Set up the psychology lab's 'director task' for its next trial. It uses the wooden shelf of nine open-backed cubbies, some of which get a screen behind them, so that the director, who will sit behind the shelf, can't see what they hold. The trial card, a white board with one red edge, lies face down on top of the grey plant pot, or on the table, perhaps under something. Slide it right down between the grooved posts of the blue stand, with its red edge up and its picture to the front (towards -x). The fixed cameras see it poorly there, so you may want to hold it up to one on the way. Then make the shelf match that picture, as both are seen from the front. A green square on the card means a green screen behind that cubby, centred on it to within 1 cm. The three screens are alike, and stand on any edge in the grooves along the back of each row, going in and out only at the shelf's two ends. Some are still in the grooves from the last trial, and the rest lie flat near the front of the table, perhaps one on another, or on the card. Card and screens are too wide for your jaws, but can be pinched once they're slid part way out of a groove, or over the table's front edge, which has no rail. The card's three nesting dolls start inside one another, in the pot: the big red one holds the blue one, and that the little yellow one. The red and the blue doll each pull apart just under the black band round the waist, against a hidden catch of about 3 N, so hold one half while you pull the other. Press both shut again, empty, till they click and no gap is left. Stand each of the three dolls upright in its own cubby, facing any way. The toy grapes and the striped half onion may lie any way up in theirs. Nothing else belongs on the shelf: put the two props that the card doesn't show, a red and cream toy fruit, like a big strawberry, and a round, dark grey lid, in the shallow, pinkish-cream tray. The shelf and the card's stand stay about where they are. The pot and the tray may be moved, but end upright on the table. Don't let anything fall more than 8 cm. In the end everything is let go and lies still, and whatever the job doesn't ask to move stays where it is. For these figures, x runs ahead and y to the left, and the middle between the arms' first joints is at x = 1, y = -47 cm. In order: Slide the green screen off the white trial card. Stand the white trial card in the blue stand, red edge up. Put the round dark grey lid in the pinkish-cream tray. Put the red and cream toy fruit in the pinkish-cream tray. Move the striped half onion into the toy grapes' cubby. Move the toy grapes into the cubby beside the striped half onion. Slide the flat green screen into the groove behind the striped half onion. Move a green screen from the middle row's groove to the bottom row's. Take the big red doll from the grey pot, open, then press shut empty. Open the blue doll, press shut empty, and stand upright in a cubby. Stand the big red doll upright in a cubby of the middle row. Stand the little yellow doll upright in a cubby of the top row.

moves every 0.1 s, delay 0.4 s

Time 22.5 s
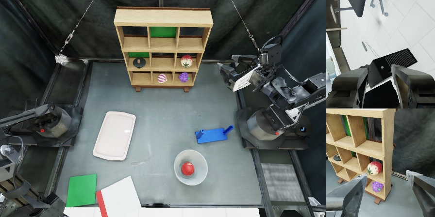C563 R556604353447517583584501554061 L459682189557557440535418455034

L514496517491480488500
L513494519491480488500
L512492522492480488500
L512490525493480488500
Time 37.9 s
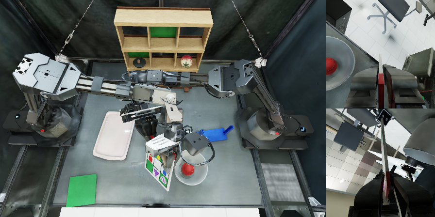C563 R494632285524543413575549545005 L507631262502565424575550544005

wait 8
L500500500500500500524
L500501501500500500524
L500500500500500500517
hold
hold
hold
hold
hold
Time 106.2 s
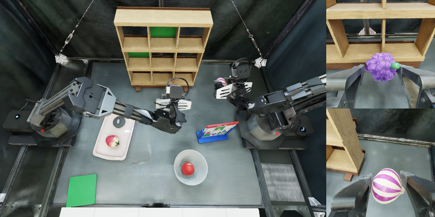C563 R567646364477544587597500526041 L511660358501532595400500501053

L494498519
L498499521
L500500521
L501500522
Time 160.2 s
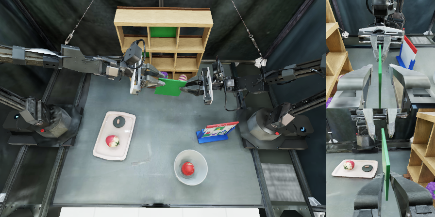C563 R518630342400508500500498600005 L503619341595531500500499600026

hold
hold
hold
hold
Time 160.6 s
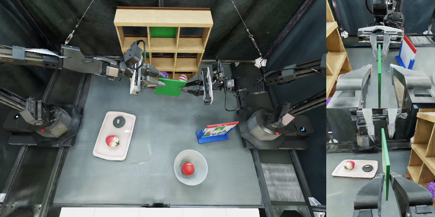C563 R518630342400508500499498600005 L503619341595531500500499600027

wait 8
L486495500
L473491500
L463487502
L459486504502499500500
L467491503
R510506508500499498496 L468499507505493502500
R521512516500498497496 L465507511507487504500
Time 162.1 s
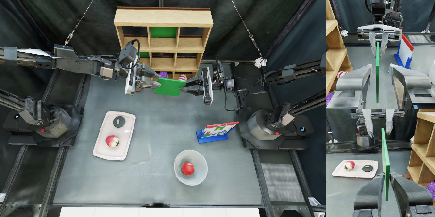C563 R518630342400508500499498600005 L497618340595532499501500600027

R520512517 L473507509506488504500
R524514519498500497496 L479508507505489504500
R527517518498498497496 L480509508505489504500
R533519524498499497496 L477510510507488505500
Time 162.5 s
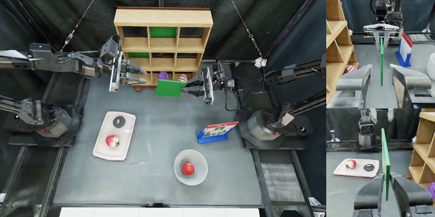C563 R519631342400509497497497600005 L485615341594533505495497600027

R524515518498500497496 L485507508505491504500
R525514514497499497496 L485505511504491504492
R529515513497498497496 L482503516505489504492
R536517520498499496496 L478503519505486505495
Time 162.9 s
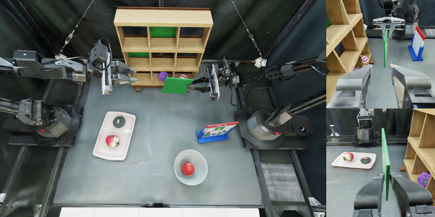C563 R527635349401511495495497600005 L476616344591535521481490598027

R526512515498500497496 L485503514503490504500
R526511514498499498496 L486501515504491504500
R529511513498498498496 L483499520504490504500
R537513519499499497496 L480497525505487505500
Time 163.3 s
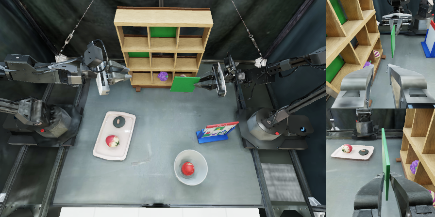C563 R536640354401515493493498600005 L470617348587536535470483594020

R527510515 L486499519504490504500
R528510512499500498496 L486497521503490505500
R531511511500499498496 L484492524503489506500
R539512516500500497496 L482488530503487506500
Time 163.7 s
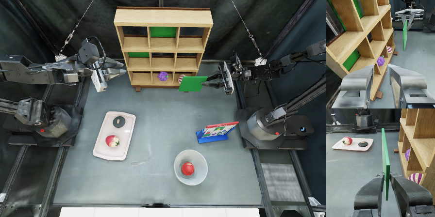C563 R546644359402518491490500600005 L464616354580537547459478588020

R528508512 L488489523502490504500
R523507518 L488488525501490505494
R523508523500501498496 L487485529501489507494
R528510531500502497496 L483483535500487508500
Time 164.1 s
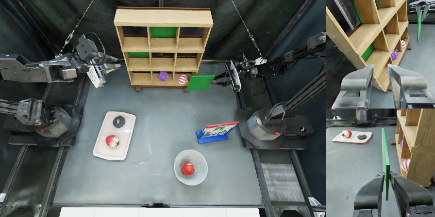C563 R556648364403521489489501599005 L457615360571541557450471582020

R521508538500504498496 L484486537497488509500
R513506541500505498496 L486485538496490510500
R507504543500506499496 L488486539494490510500
R505502531500505499496 L493489527496493506500
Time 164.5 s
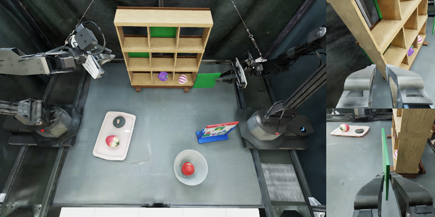C563 R564651370403523489489500599005 L451612369560545566443466575015

R504502527500505499496 L498491529493497505494
R504501528500505499496 L501492535491501507495
R503502530500505499496 L499491543489501507500
R503501520500504499496 L505494543488505503500
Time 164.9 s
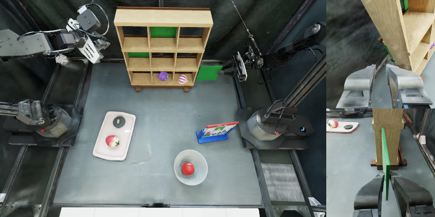C563 R568653383403525493493500600005 L446609380546555570439462570015

R502500510 L512497542487509500500
R502499505 L511498533490508498500
R501499504 L515501530490510496493
R501498503 L520502529490514494493
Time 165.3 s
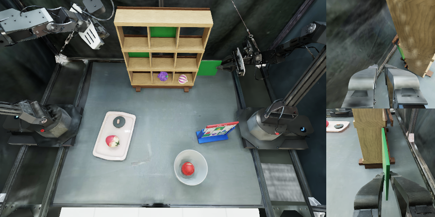C563 R569654392403526497497500600005 L445607391542567562445464576008

R501499503 L521505529490517492500
R501499502 L521505526491517490500
R501499502 L522504520492517488500
L523503516493517487500
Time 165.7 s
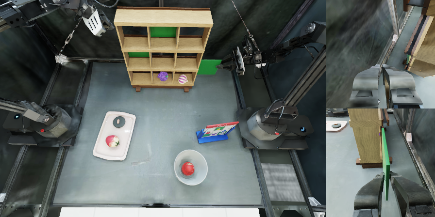C563 R569654393404526498498500600005 L449609402549574546457475587001

L522503512494517486500
L521503510494517485500
L521502507495517484500
L520502505495517484500
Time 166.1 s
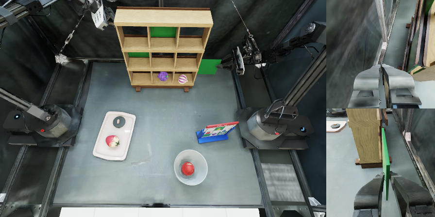C563 R569654393404526499499500600005 L456613409564572525476489596000

L518501502496517484500
L517501501496517484500
L515501499496516483500
L514501497496516483500
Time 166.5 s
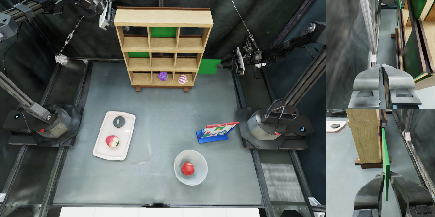C563 R569654393404526499499500600005 L463618411578562504496499600000

L512502495496516483500
L511502494496516483500
L509504492495516483500
L506505491495517483500
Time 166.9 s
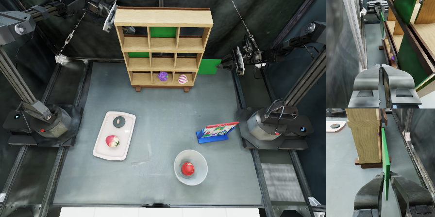C563 R569654393404526499499500600005 L469621410587547483518503598000

L504506489495517483500
L502507489495517483500
L502509487495517483500
L502510485494517483500
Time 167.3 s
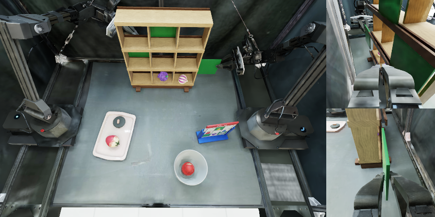C563 R569654393404526499499500600005 L473626407588529463538505593000

L512504486496516488500
L520497489499514492500
L523492491501512495500
L516492494501508497500
